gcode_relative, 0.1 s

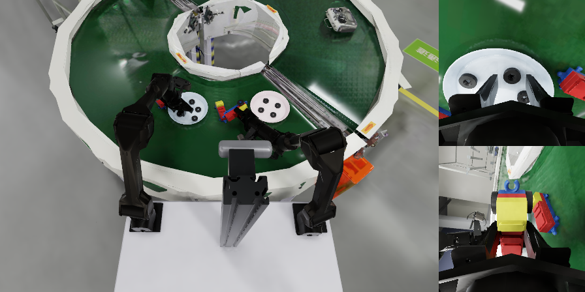R 404 -35 105, 72 67 -20, 2 -31 -95, 31. L 455 214 24, 17 -8 -98, 43 90 0, 41. Camera -191 30 936, 47 0 -88, 3 -100 1

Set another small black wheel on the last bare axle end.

T1 G91 G1 X0.0 Y0.0 Z0.0 A0.0 B0.0 C0.0 S14.8
T2 G91 G1 X0.1 Y0.0 Z0.3 A0.0 B0.0 C0.0 S41.6
